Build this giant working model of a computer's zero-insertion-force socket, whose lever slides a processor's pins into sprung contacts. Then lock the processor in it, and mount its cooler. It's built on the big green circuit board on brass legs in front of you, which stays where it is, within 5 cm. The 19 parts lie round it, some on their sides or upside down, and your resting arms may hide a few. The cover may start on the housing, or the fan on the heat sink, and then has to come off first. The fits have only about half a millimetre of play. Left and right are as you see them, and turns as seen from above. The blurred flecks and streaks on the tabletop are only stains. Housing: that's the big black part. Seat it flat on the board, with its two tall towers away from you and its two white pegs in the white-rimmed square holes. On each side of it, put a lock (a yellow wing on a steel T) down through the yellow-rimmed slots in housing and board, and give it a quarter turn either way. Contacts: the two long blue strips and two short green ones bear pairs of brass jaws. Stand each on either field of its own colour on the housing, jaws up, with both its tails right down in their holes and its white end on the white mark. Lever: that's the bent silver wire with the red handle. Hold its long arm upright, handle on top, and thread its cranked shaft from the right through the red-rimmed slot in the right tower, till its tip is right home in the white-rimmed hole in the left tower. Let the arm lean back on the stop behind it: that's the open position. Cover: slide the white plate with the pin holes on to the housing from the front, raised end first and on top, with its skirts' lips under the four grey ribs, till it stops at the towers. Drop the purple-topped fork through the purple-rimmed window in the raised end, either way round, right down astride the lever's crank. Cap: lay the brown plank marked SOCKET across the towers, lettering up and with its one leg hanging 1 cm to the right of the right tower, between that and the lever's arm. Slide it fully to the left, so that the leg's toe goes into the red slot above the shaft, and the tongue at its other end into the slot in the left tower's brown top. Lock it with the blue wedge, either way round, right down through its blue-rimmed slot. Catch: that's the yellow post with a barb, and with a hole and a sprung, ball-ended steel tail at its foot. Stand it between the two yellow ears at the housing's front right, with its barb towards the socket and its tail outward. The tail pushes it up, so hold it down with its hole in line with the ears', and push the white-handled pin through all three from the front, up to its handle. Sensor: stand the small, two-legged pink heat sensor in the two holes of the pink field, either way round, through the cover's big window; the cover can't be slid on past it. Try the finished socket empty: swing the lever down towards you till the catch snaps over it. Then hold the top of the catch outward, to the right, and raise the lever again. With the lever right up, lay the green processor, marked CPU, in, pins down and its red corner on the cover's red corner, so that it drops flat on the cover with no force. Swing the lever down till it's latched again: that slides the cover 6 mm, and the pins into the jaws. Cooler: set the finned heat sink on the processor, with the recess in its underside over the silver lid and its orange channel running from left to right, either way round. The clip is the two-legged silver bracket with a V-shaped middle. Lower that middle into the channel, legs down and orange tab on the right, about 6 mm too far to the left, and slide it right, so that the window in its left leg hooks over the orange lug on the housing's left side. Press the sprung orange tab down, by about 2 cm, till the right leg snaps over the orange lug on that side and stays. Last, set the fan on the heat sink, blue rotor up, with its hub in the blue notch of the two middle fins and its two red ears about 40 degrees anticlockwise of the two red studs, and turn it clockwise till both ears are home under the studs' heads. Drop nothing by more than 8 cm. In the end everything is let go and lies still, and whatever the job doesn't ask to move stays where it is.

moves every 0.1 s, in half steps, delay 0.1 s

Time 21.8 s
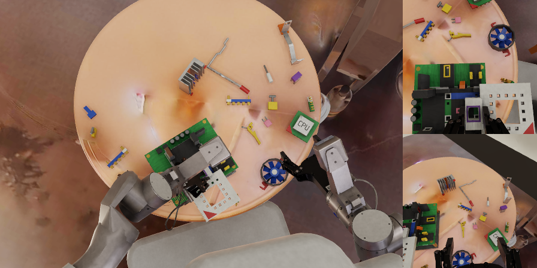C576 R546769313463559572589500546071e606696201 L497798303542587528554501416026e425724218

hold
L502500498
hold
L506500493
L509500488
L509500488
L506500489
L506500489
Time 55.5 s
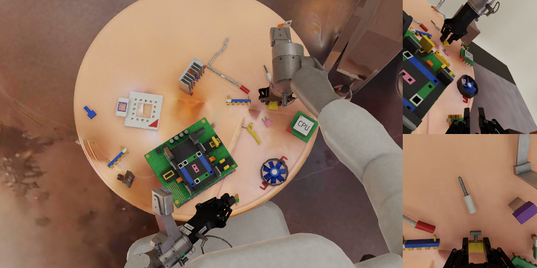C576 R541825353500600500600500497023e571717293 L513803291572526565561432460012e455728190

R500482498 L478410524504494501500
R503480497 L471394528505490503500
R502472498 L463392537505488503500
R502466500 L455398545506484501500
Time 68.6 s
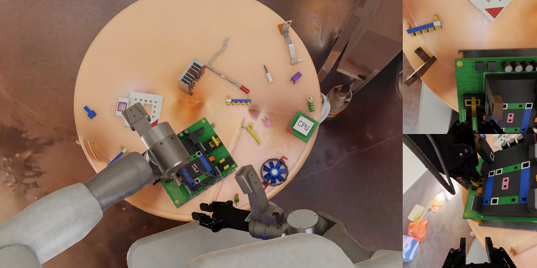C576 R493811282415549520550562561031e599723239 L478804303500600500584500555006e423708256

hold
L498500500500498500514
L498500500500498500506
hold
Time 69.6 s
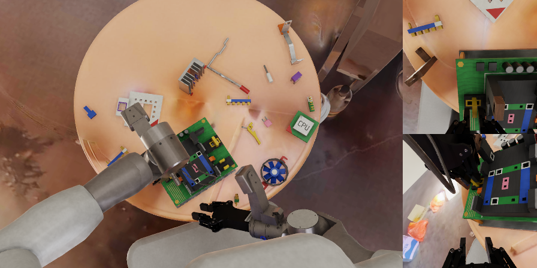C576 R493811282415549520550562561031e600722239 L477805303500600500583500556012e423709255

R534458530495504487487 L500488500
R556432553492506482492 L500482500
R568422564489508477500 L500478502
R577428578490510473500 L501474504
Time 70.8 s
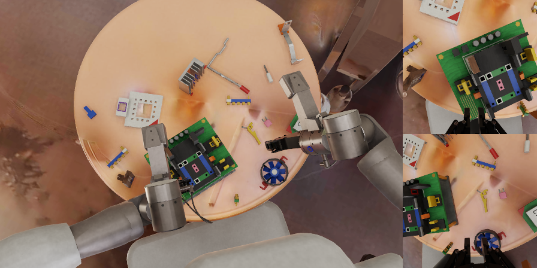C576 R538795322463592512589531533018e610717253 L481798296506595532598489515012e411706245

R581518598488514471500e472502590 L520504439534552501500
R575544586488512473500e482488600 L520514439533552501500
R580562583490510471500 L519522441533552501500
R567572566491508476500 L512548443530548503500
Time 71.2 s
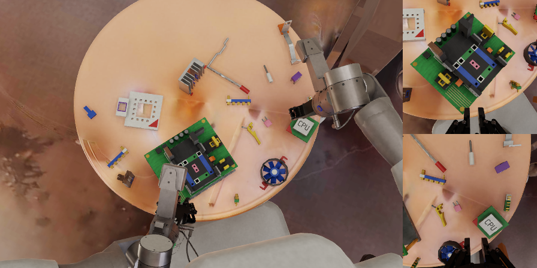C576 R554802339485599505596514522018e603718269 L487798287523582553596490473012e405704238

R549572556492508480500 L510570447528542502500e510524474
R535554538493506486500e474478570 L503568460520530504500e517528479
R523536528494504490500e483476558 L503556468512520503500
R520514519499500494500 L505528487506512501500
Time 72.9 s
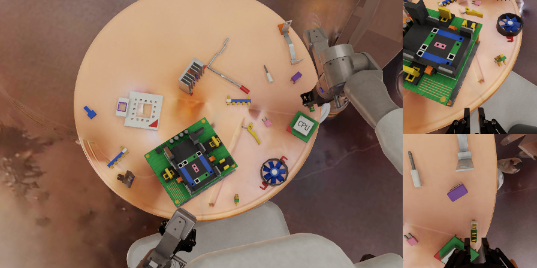C576 R565819350499600500598501517018e595714287 L489811278539571559583500445012e407708234

R506512501
R503512503
R502512500
R496512499
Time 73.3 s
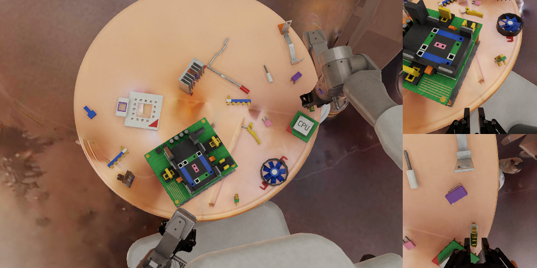C576 R566821350499600500598501517018e595713289 L489811278539571559583500445012e407708234

R498512500
R496510501e495492515
R498508502e497490516
R503502503
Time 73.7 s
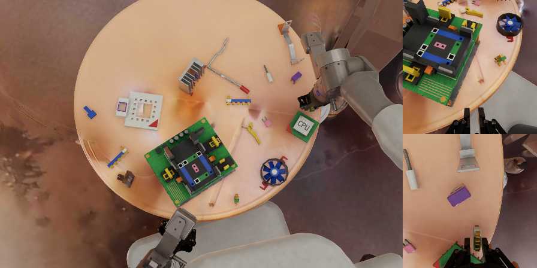C576 R565824350498600500598502518018e594713290 L489811278539571559583500445012e407708234

R504500501
hold
hold
R502500500498502500482
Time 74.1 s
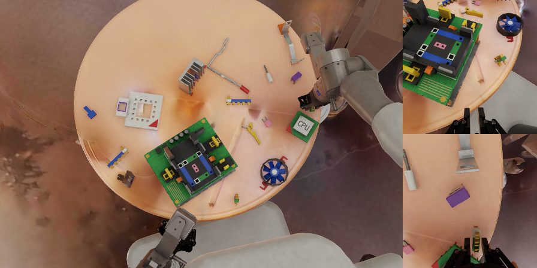C576 R565824350499600500598501518018e594712291 L489811278539571559583500445012e407708234

R502500500498502500482
R500500502500500500490
R496500499500500500490
R496500499500500500490
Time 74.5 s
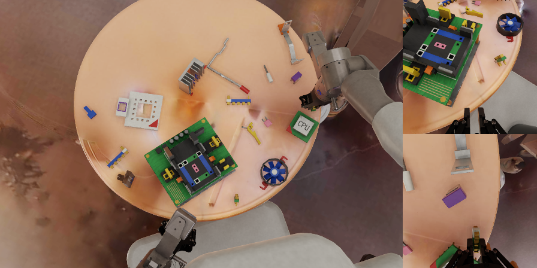C576 R566824350499600500599501517010e594712291 L489811278539571559583500445012e407708234

R494500499
R494500499
R496500499
R496502499
R496502499
R496500499
R496500499
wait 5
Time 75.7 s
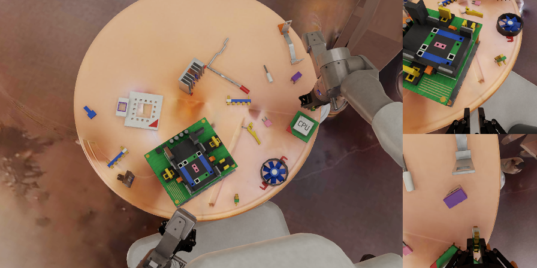C576 R566824350499600500599501517011e594712291 L489811278539571559583500445012e407708234

hold
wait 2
R500494500
R500488500
R500482500
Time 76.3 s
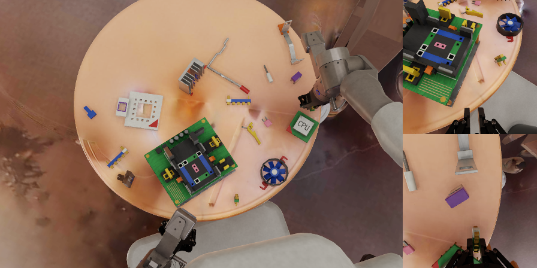C576 R565823350499600500599501517011e594712291 L489811278539571559583500445012e407708234

R504478501
R504472501
R504466501
R504446501e537478500
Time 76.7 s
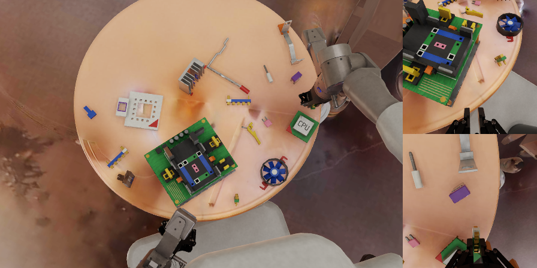C576 R565818350499600500599501517011e597711290 L489811278539571559583500445012e407708234

R504430501e545470502
R503402505502494498490
R495382503502492500490
R464396488502472500490
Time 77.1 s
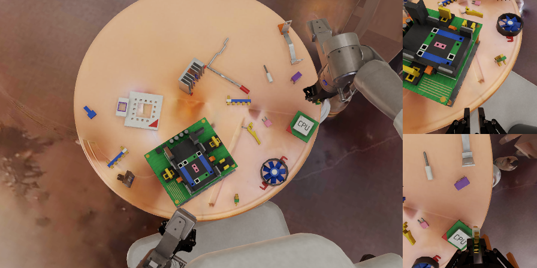C576 R565802349499600499598501518011e605706289 L489811278539571559583500445012e407708234

R439420472502450500490
R413458460502438502490e504462536
R413484460504434501490e494448556
R417494459503432497490
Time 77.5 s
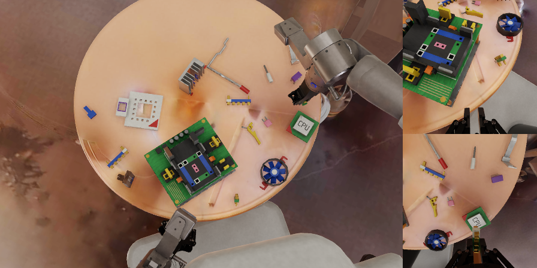C576 R551790343498600499586502551011e608700293 L489811278539571559583500445012e407708234

R414492461502432498490
R407494459502432500490
R407494459502430500490
R407496457502430500490
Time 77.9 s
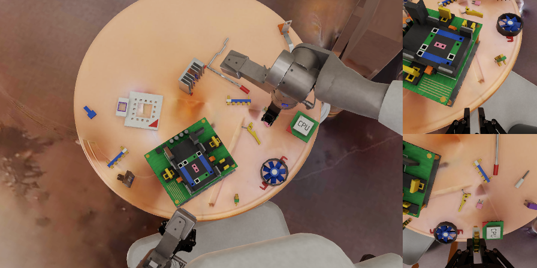C576 R533789334499600499552502585011e600693304 L489811278539571559583500445012e407708234

R409496457502432500490e421450560
R407496457502432498490e407444559
R412494464504432499490
R410494464504432499490
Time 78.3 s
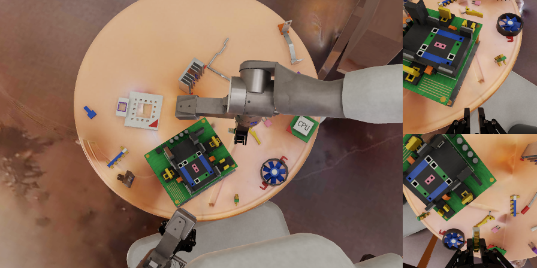C576 R514789323499600498506502600011e584685315 L489811278539571559583500445012e407708234

R414496463502432498490
R410504462502432500490
R414514465504432499490
R444538475502456498490
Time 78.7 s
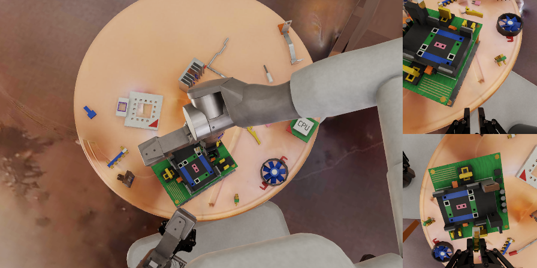C576 R496790315499600498459501591011e563678319 L489811278539571559583500445012e407708234

R474558490502480498490
R500554500502494498490
R503538495
R502522498
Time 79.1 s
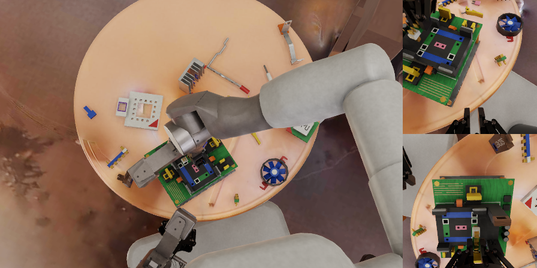C576 R490798312499600499446500584011e552680317 L489811278539571559583500445012e407708234

R502516498
R502508498
R502504500
hold
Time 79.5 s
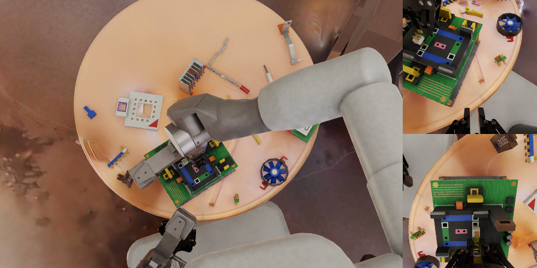C576 R490801312499600499446500584011e552682316 L489811278539571559583500445012e407708234

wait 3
R502504500
R502504500
R502508498
R502510500
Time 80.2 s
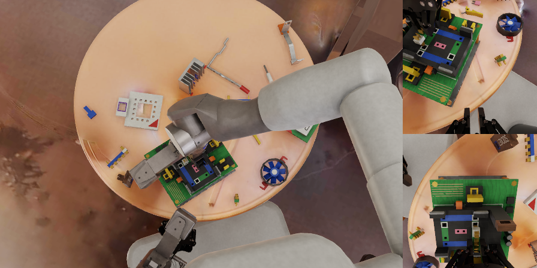C576 R490801313499600499445500584011e552682316 L489811278539571559583500445012e407708234

R500510500
R500506500
R500506498
R500506500e507514495
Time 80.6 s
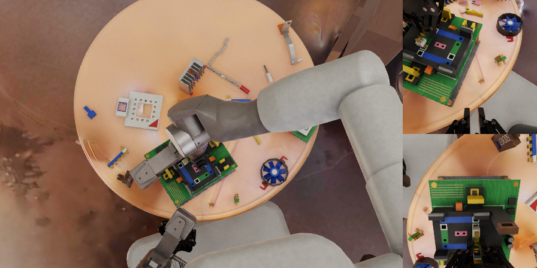C576 R490803312499600499445500584011e551684316 L489811278539571559583500445012e407708234

R500506500e507516495
R500506498
R502508500
R502510500
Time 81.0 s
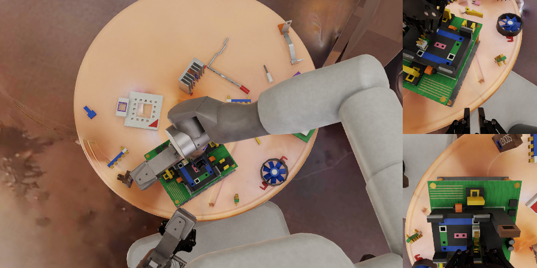C576 R490804312499600500445500583011e552686315 L489811278539571559583500445012e407708234

R500508500
R500506500
R500504500
hold
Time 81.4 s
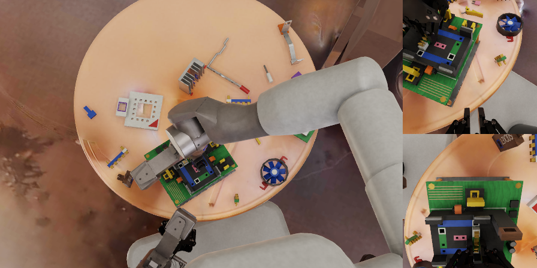C576 R490805313499600500445500584011e552686315 L489811278539571559583500445012e407708234

R500500500
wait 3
R500500500500500500514
R500498500500500500506
hold
hold
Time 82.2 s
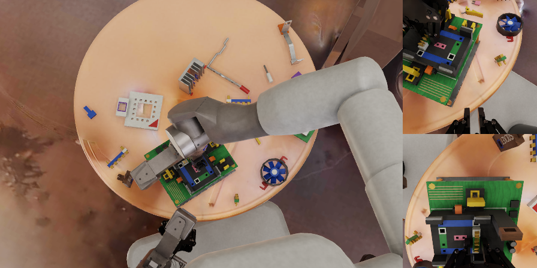C576 R490805312499600499445500584017e552686315 L489811278539571559583500445012e407708234

hold
hold
R500494500
R500488500
R502482502
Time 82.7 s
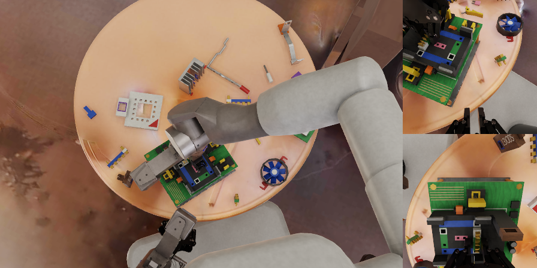C576 R490805312499600499445500583017e552686315 L489811278539571559583500445012e407708234

R499478504
R500470502
R500466502
R507466497498518500500
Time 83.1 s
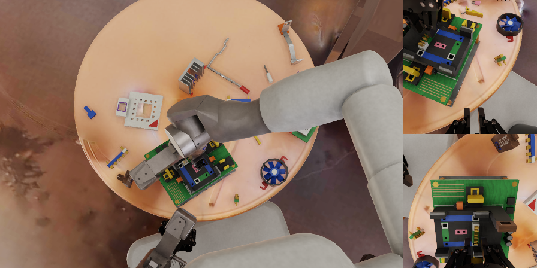C576 R490800312499600500445500583017e554684316 L489811278539571559583500445012e407708234

R514466491498536498500e541514501
R522464484497554495500e557534494
R527462471493566496500
R529472472493570496500
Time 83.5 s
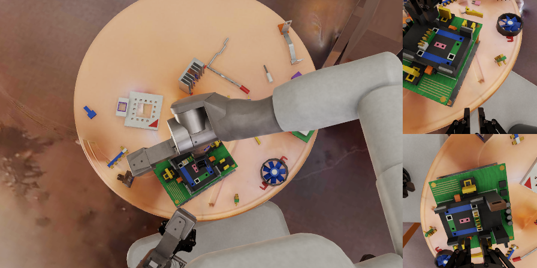C576 R494792311502600500472501596017e561686316 L489811278539571559583500445012e407708234

R529484470491570496500
R536490477495572493500
R542492476496580491500
R548498470492588490500e548520486
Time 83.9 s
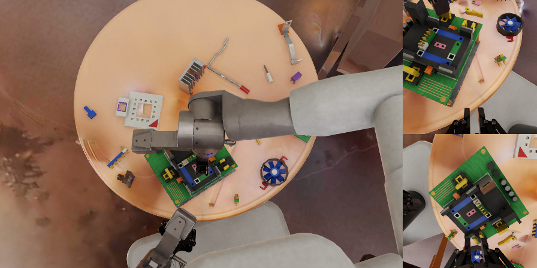C576 R497789308502600496513504599017e569691314 L489811278539571559583500445012e407708234

R553500465490594490500e544504495
R559500472493594486500e546498496
R559502474493586486500
R544508475494572490500
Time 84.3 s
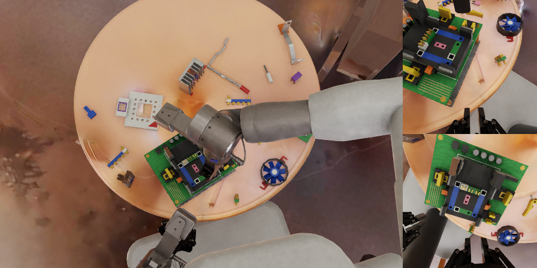C576 R505789302503599490567506574017e577694312 L489811278539571559583500445012e407708234

R534512477493570494500
R534538475493568494500
R534562475495568493500
R532586474493562492500
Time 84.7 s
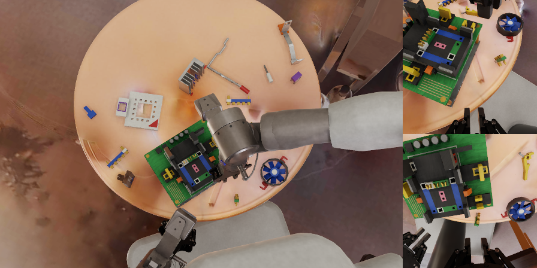C576 R512794298501599485595504531017e584699307 L489811278539571559583500445012e407708234

R530598476493556494500e519564441
R524580483495542495500e515558442
R517560479495532497500
R505530489498516500500
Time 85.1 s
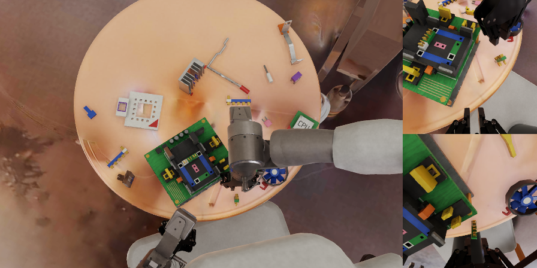C576 R517810295499598482600500496017e588708298 L489811278539571559583500445012e407708234

R503510497
hold
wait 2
R496506501
R496510499
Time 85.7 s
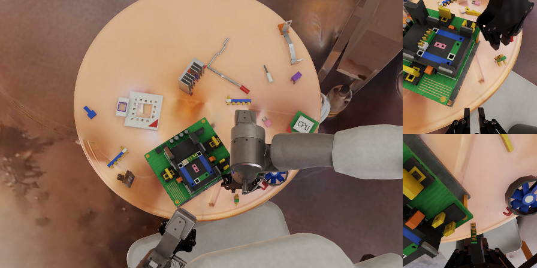C576 R517813294498598482600500492017e588710297 L489811278539571559583500445012e407708234

R498512498
R501512496500498500500e500516482
R501514496e501520478
R498512491
